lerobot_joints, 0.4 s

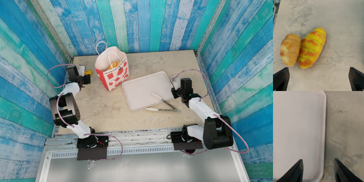R joints 5 66 30 -8 -2 -20, 318 -269 99, 71 10 -69, 34 -91 22, 37. L joints 13 95 57 -4 6 14, 445 382 119, 75 5 -67, -3 -99 -10, 73. Camera -190 11 980, 49 -1 -87, -5 -100 -2
{"right_j1.pos": 5.2, "right_j2.pos": 66.0, "right_j3.pos": 30.2, "right_j4.pos": -8.4, "right_j5.pos": -1.6, "right_j6.pos": -19.9, "right_grip.pos": 41, "left_j1.pos": 12.5, "left_j2.pos": 95.1, "left_j3.pos": 56.8, "left_j4.pos": -3.8, "left_j5.pos": 6.4, "left_j6.pos": 14.1, "left_grip.pos": 80}

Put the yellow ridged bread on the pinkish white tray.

{"right_j1.pos": 12.5, "right_j2.pos": 66.2, "right_j3.pos": 46.8, "right_j4.pos": -51.1, "right_j5.pos": -3.0, "right_j6.pos": -43.8, "right_grip.pos": 40, "left_j1.pos": 11.8, "left_j2.pos": 122.5, "left_j3.pos": 102.2, "left_j4.pos": -46.1, "left_j5.pos": 5.9, "left_j6.pos": 28.9, "left_grip.pos": 79}
